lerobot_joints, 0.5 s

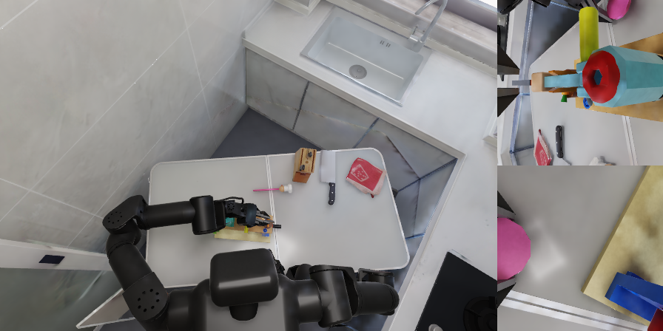R joints 5 -53 72 -127 -61 21 -60, 100 -108 15, 37 14 -92, 35 -94 0, 58. L joints -68 38 -85 -127 -128 -44 20, 268 -97 247, -15 -73 -66, 98 -21 1, 14. Camera 76 -20 1373, 35 -2 -93, -8 -100 0
{"right_j1.pos": 5.1, "right_j2.pos": -52.9, "right_j3.pos": 72.2, "right_j4.pos": -127.2, "right_j5.pos": -61.1, "right_j6.pos": 20.8, "right_j7.pos": -59.8, "right_grip.pos": 54, "left_j1.pos": -67.8, "left_j2.pos": 37.5, "left_j3.pos": -85.3, "left_j4.pos": -126.8, "left_j5.pos": -127.9, "left_j6.pos": -44.0, "left_j7.pos": 20.0, "left_grip.pos": 13}

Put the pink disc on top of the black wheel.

{"right_j1.pos": 4.3, "right_j2.pos": -59.5, "right_j3.pos": 78.4, "right_j4.pos": -132.6, "right_j5.pos": -39.2, "right_j6.pos": 17.5, "right_j7.pos": -51.6, "right_grip.pos": 43, "left_j1.pos": -67.4, "left_j2.pos": 39.0, "left_j3.pos": -83.3, "left_j4.pos": -128.4, "left_j5.pos": -123.2, "left_j6.pos": -46.1, "left_j7.pos": 17.0, "left_grip.pos": 13}
